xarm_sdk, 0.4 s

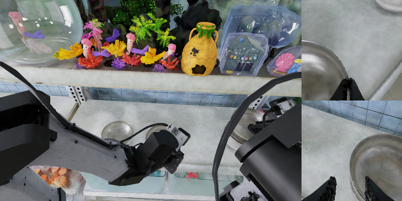R 195 -356 175, 77 28 -57, 34 -94 -1, 34. L 190 -122 66, 54 -64 -55, -76 -65 1, 6. Camera -83 -4 555, 73 -5 -68, -5 -100 2
right.set_servo_cartesian([194.7, -356.1, 175.5, -179.1, -55.4, 19.1])
right.set_gripper_position(307)
left.set_servo_cartesian([190.1, -121.6, 65.7, 179.4, -56.5, -49.1])
left.set_gripper_position(52)

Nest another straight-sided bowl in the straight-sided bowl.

right.set_servo_cartesian([220.4, -346.4, 163.6, -179.4, -53.6, 19.3])
right.set_gripper_position(309)
left.set_servo_cartesian([187.2, -116.9, 64.7, 179.2, -54.2, -49.1])
left.set_gripper_position(305)
